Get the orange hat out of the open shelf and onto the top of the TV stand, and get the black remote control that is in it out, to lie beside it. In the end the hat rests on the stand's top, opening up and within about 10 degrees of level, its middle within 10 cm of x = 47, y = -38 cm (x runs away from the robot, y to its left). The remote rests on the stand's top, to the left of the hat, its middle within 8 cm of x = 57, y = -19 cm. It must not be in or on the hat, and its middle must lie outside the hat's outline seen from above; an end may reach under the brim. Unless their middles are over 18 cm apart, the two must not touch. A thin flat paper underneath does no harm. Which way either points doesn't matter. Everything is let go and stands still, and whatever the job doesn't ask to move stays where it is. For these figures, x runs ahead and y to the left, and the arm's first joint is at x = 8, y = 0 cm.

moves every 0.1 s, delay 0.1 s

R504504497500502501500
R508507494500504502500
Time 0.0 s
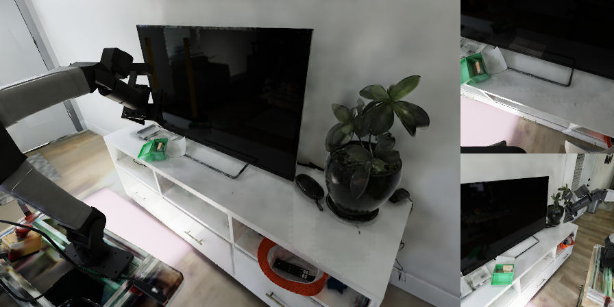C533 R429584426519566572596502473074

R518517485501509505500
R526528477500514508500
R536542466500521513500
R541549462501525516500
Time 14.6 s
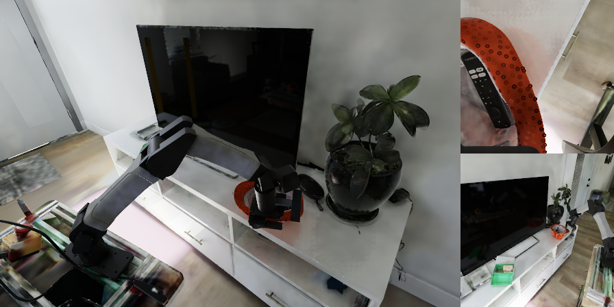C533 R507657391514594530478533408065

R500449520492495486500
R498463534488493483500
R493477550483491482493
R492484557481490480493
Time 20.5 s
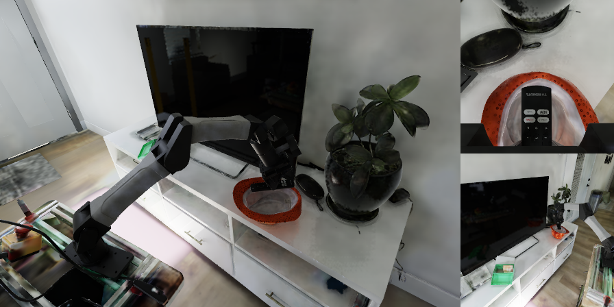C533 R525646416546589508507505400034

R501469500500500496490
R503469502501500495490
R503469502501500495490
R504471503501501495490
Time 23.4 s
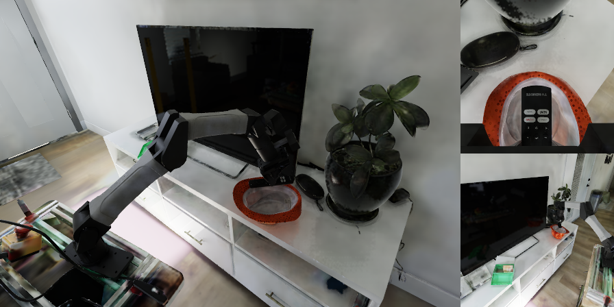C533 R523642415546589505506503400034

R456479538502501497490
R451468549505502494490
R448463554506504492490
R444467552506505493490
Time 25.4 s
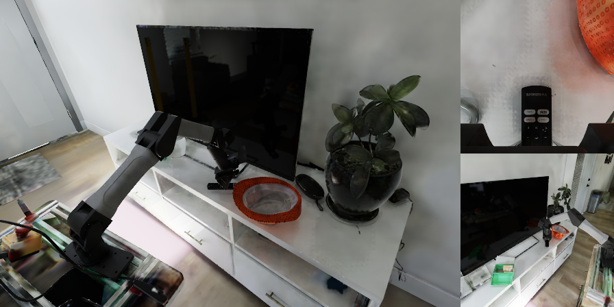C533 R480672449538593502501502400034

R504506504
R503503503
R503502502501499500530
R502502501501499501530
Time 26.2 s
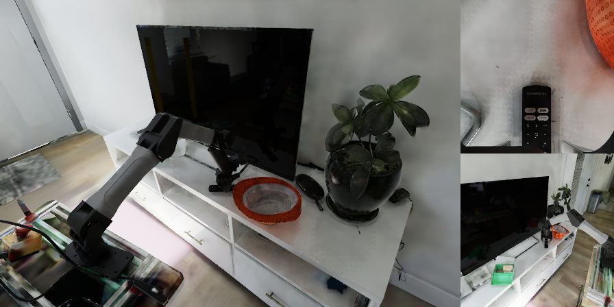C533 R481674451538592505502504400063

R502499500
R501498500
R498495499
R494492498
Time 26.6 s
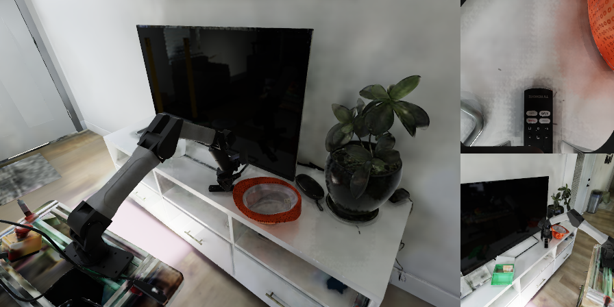C533 R482674451539592505502505400063

R489479498
R485467499
R479447499
R477428504
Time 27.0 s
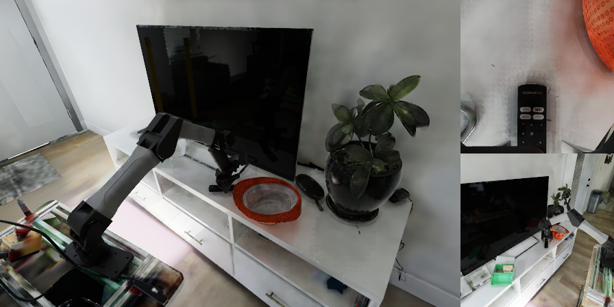C533 R480673448536593502502502400063

R476419509503501497500
R476422509504501497500
R478438503502502498500
R481452497
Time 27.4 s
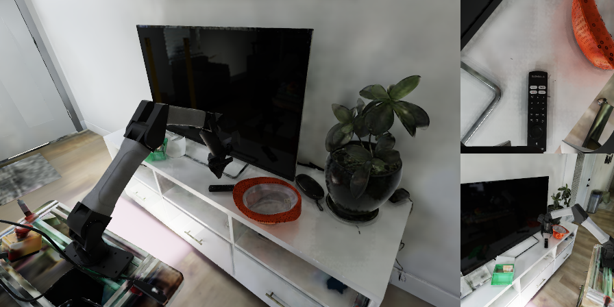C533 R474653452538592506504505400063

R486467494498503500500
R490472495
R494474499501502498500
R496476502502501497500
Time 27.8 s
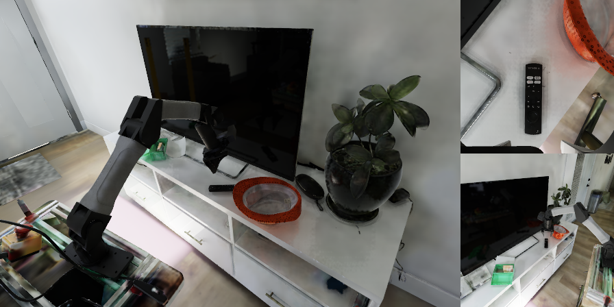C533 R470648450535594503503502400063

R497477503503501496500
R498477504503501496500
R498477504503501496500
R498479503503501496500
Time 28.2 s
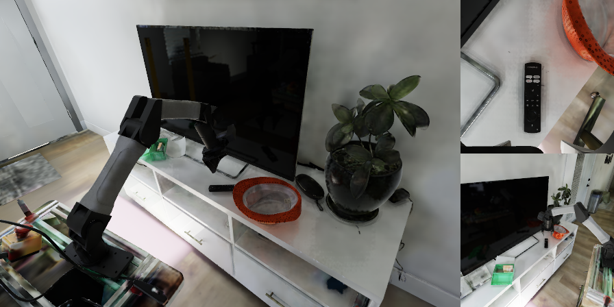C533 R470647450535594503502502400063

R498482502502501497500
R499489501
R500498499
R500504497
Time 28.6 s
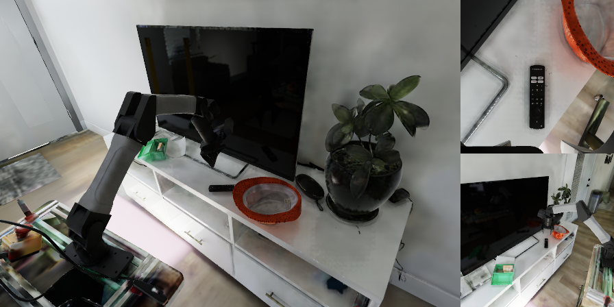C533 R470641452539592506502505400063

R500505498
R500505499
R500504499
R501504500
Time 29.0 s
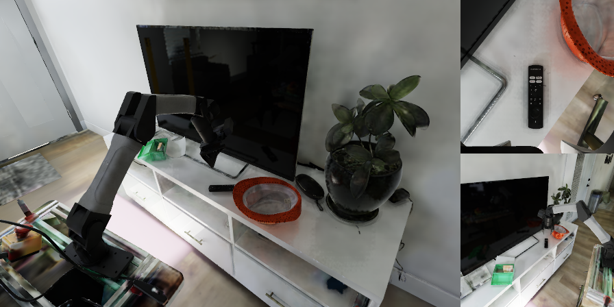C533 R469641451539592505502504400063

R501504500
R501504500
R501504500
R501504500
R500504501
R500504501
R500503501
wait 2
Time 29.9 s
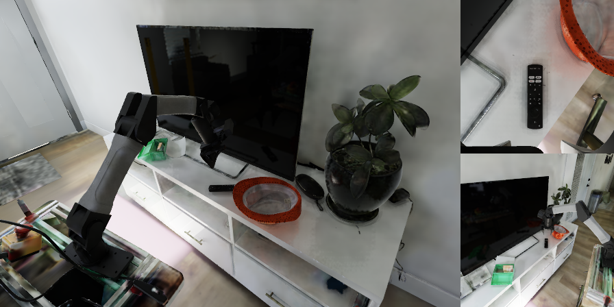C533 R469642451538592504502504400063

hold
hold
hold
hold
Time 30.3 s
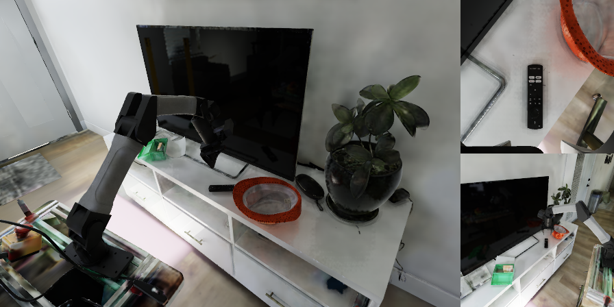C533 R469642451538592504502504400063

hold
hold
hold
hold
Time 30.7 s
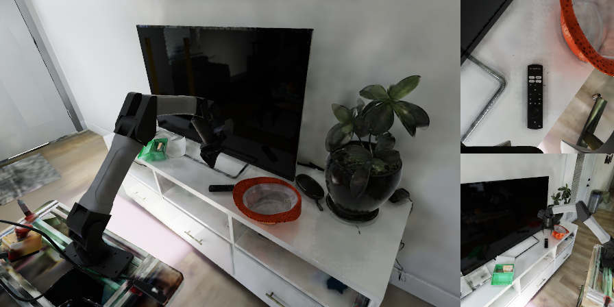C533 R469642451538592504502504400063

hold
hold
hold
hold
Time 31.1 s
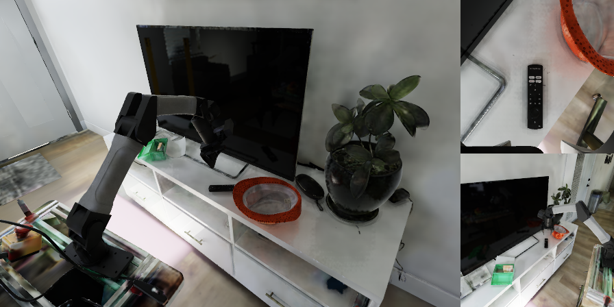C533 R469642451538592504502504400063

done
